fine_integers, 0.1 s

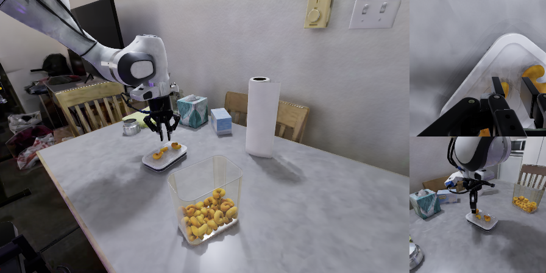R 669 156 81, 2 1 -100, 69 -73 0, 24. Camera 289 -425 440, 63 61 -48, 68 -73 -5
66936,15577,8128,-29153,-11570,-331,2395

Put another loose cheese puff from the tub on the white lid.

64111,13372,14140,-29160,-11600,0,6393
